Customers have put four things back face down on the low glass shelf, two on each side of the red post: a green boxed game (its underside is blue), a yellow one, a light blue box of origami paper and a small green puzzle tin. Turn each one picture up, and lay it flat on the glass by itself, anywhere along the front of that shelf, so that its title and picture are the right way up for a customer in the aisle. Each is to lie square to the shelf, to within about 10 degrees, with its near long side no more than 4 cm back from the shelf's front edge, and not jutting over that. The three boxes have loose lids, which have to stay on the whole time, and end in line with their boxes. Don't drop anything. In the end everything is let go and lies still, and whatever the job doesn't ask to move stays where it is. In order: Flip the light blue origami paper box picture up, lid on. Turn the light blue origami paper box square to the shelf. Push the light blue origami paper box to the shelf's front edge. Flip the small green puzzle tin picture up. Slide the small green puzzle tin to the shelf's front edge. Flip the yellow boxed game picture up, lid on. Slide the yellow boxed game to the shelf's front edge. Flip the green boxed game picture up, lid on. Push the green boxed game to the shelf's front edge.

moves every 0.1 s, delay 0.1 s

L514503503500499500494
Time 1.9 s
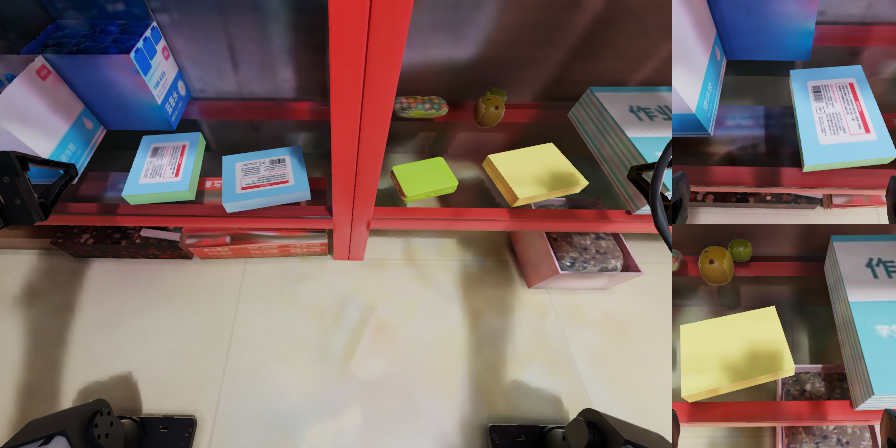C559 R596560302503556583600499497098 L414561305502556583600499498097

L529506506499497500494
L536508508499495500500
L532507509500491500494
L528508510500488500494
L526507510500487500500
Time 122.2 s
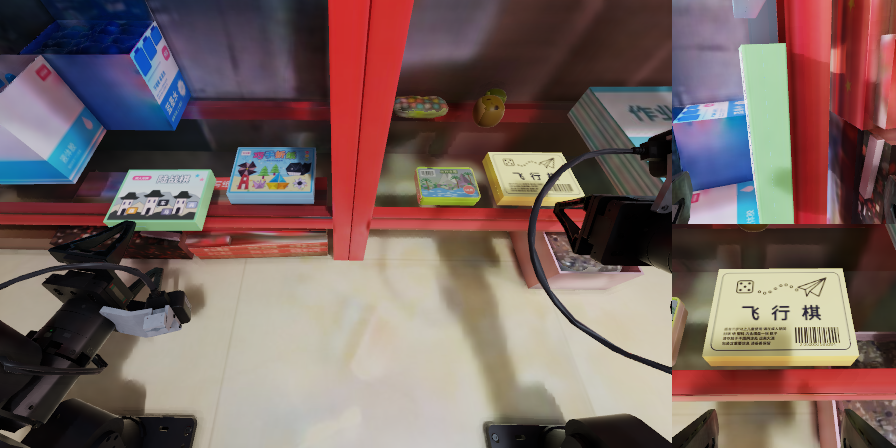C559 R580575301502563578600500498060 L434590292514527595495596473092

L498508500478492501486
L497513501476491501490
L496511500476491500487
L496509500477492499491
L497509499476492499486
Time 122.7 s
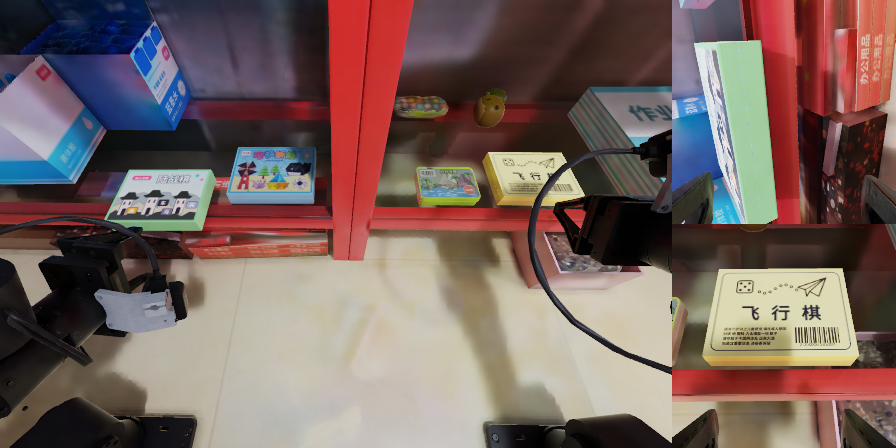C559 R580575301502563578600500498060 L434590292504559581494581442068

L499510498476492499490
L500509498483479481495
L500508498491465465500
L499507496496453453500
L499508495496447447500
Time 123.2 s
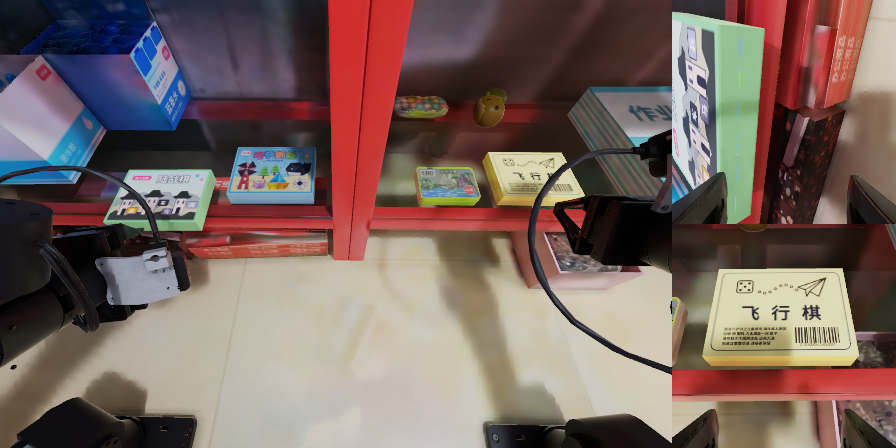C559 R580575301502563578600500498060 L434590293500570572536567435060

L499508495496444444500
L499508495496443443500
L499508495496442443500
L498508495496442443500
L499506504496458458500
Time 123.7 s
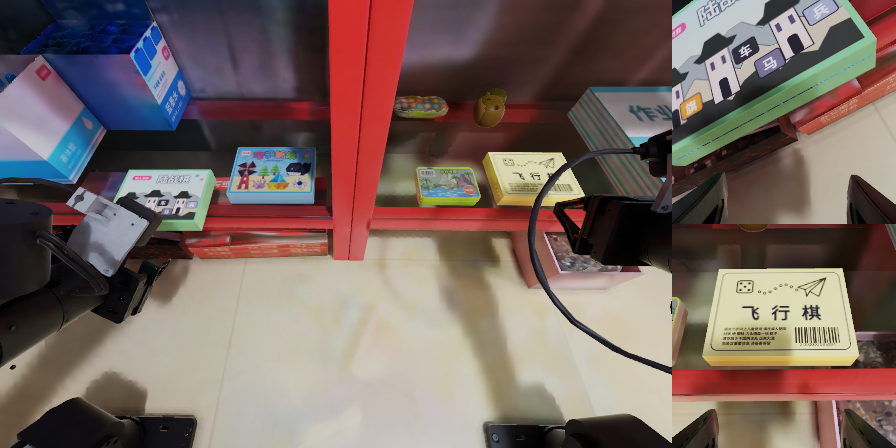C559 R580575301502563578600500498060 L434590293501570571597517482060

L500505513496474474500
L500505519496487487500
L501506519496494494500
L500506517497497497500
L500504517497499498500
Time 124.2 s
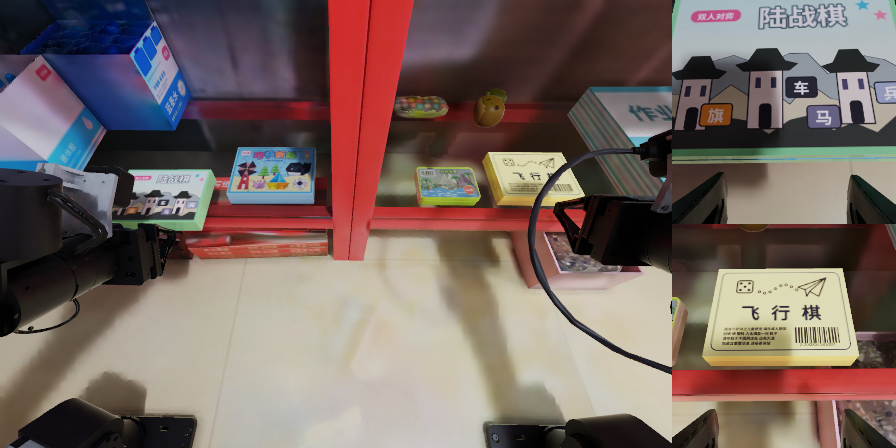C559 R580575301502563578600500498060 L435590302500571571600501498060

L499504516497499499500
L499503517
L499503518
L499504518
L499506518497501501500
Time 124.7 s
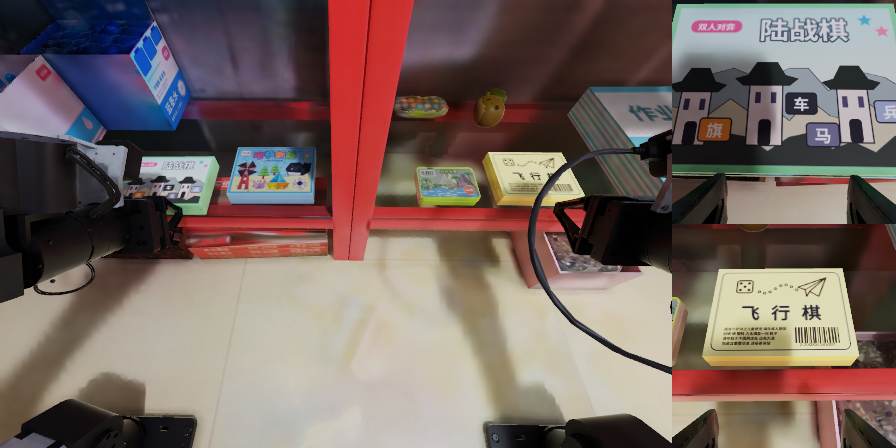C559 R580575301502563578600500498060 L435589312500571570600500500060

L498507518497501501500
L500506511497501501500
L501504504497501501500
L501490487502501501500
L500478473506501500500
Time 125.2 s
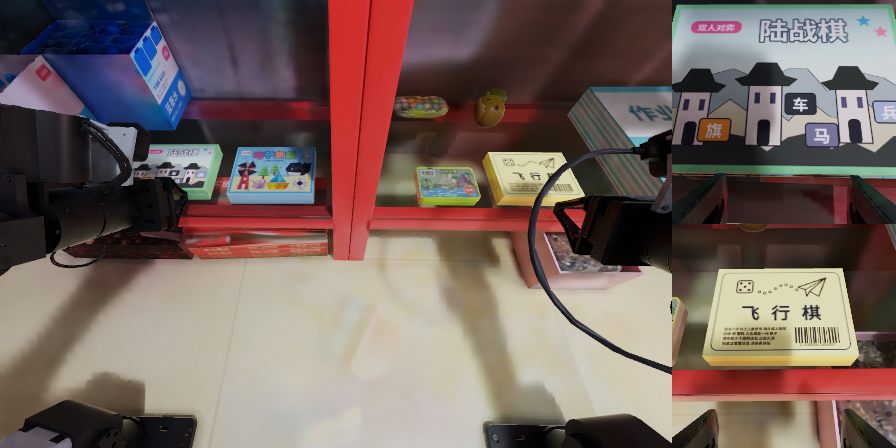C559 R580575301502563578600500498060 L435587315500571571600500500060

L498469463509501500500
L497466460511500501500
L497484473505499502500
L496497487
L496506495498497501500
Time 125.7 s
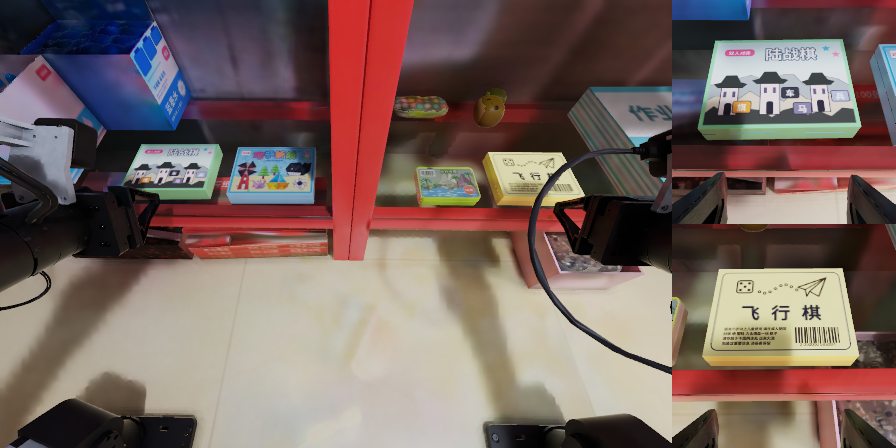C559 R580575301502563578600500498060 L435574305502559580600499498060

L498511496496498501500
L498511496496499501500
L499511496496499501500
L499511496496499501500
L499511496496499501500
L499511496496499501500
L499511496496499501500
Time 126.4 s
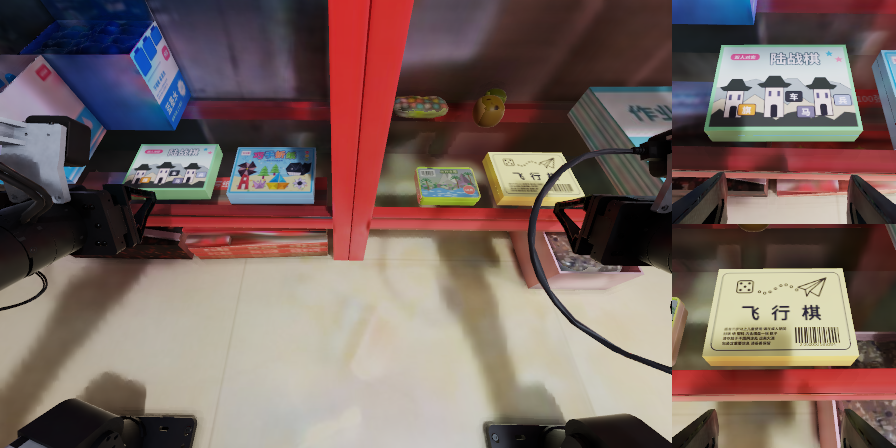C559 R580575301502563578600500498060 L434574304502560580600499499060

L499509497497499501500
L499508498
L499507498
L499507498
L499507498
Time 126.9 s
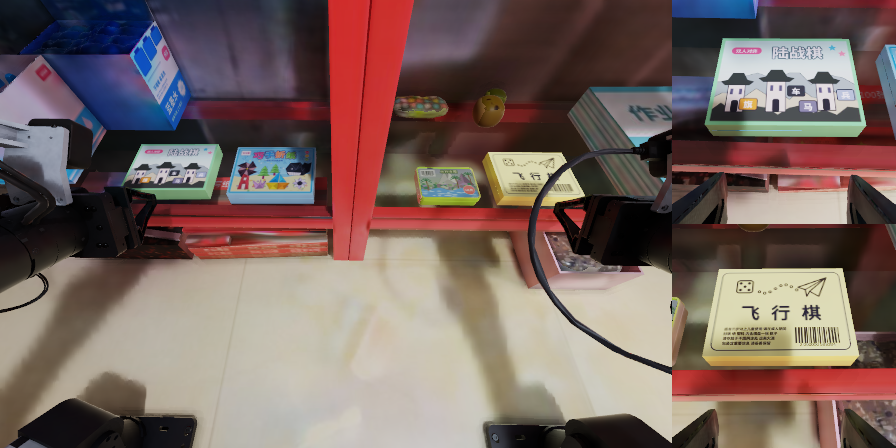C559 R580575301502563578600500498060 L434575304501561579600499500060

L500507498
L500507498
L500507498
L499507498
L499507498
L499507498
L499507498
L499507498
L499507498
L499507498
L499507499
L500507499
L500505499
L500503500
L500503500
R500491487500500500519 L494494487499500501519
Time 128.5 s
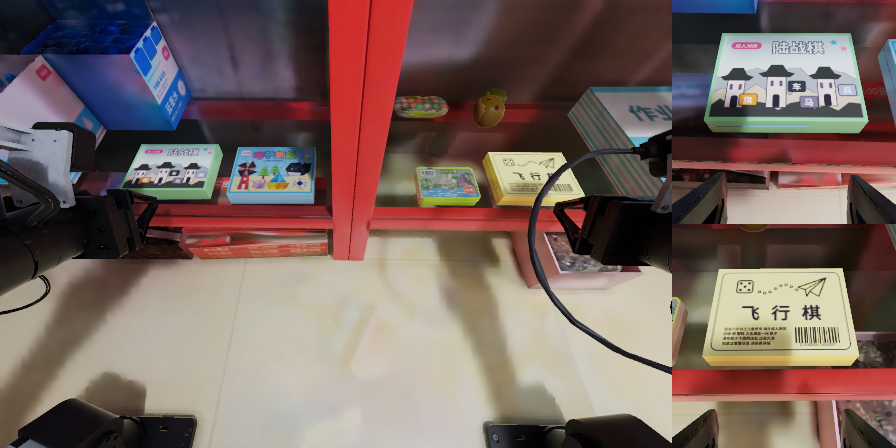C559 R580575301502563578600500498060 L434575304501562579600499500060

R500483474500500500519 L488485475499500501519
R499472467502500500528 L485473469502500500529
R500459467506501501520 L485457469507501498520
R502469480505502501509 L490464482507501498509
R503481493504502501500 L497476493506502498500
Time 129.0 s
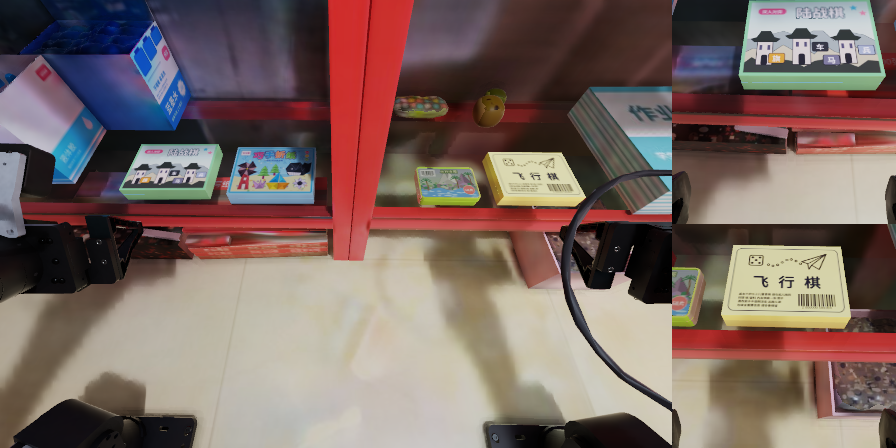C559 R580568288500564577600500500097 L428570291498564577600501502098

R503493499 L502488500503503499500
R502495499 L502491500502502499500
R502495500 L501490500502502500500
R502495500 L501490500503502500500
R502495500 L501490501503502499500
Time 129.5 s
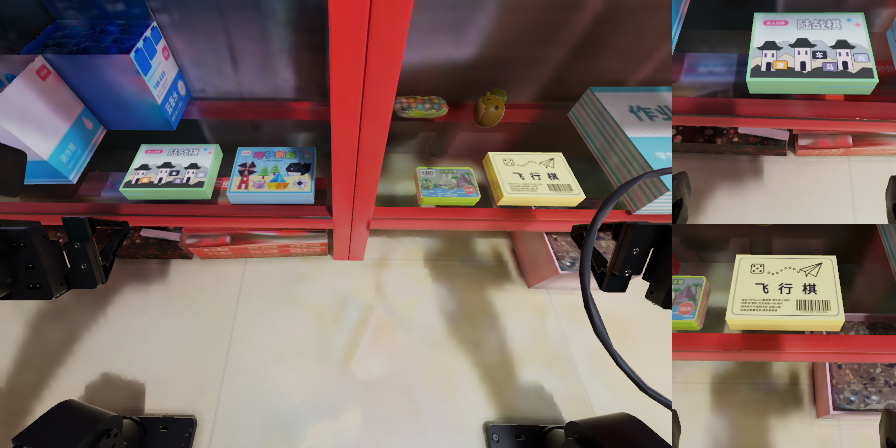C559 R580568288500564577600500500097 L428570291499564577600501501098

R502495500 L501489501503501499500
R502495500 L501490501503501499500
R502495500 L501489501503501499500
R502495500 L501490501503501499500
R502495500 L501489501503501499500
R502495500 L501490501503501499500
R502495500 L500489501503501499500
R502496500 L500489501503501499500
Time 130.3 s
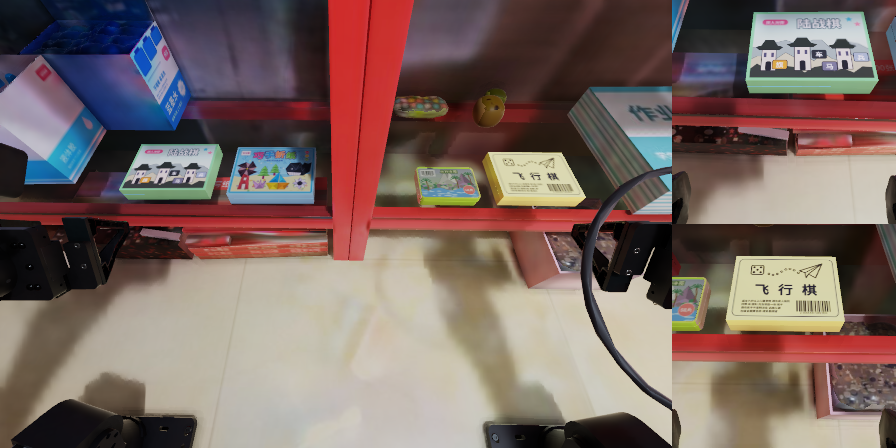C559 R580567288500563578600500500097 L428570291499564577600501500098

R502498500 L501489501503501499500
L501489501503501499500
L501489501503501499500
L501489501503501499500
L501489501503501499500
L501491501
L500494501
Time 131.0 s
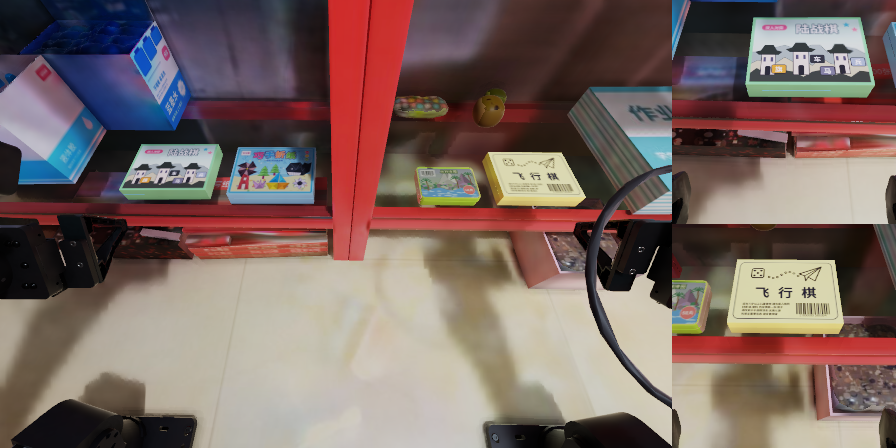C559 R580567288500563578600500500097 L428568291500563578600500500098

L500497500
L500497501
L500497501
L500497500
L500497500
L500497501
L500497501
L500497501
L500497500
L500497501
L500498500
hold
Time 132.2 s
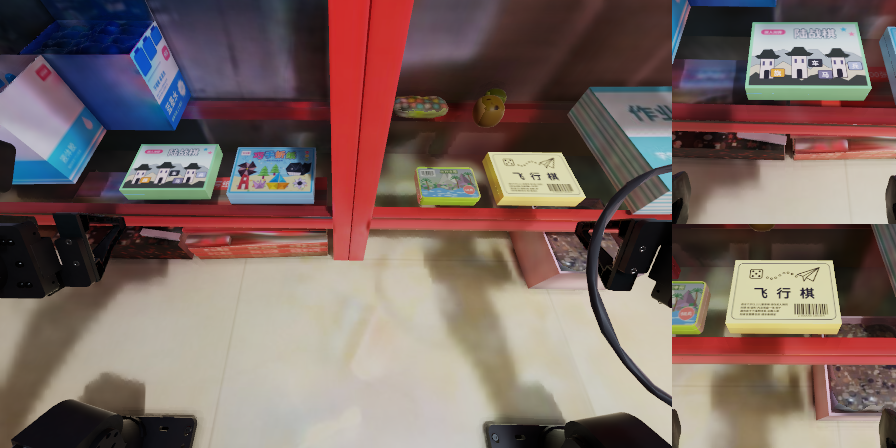C559 R580566288501563578600500499097 L428568291500563578600500500098

hold
hold
hold
hold
hold
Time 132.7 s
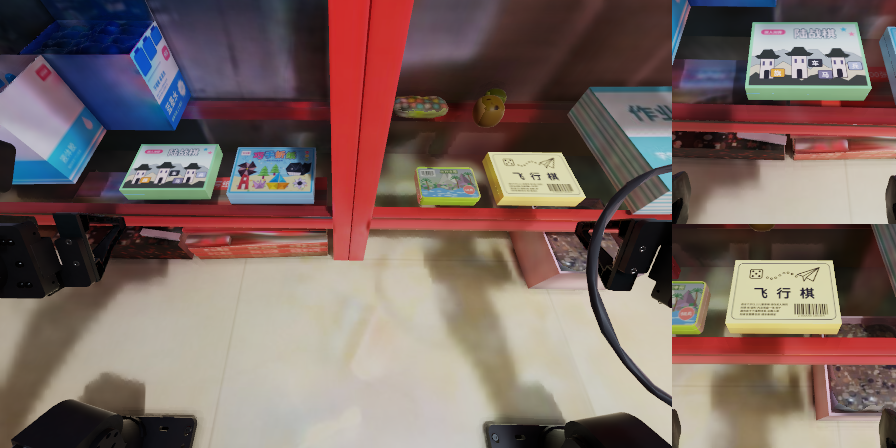C559 R580566288501563578600500499097 L428568291500563578600500500098

done
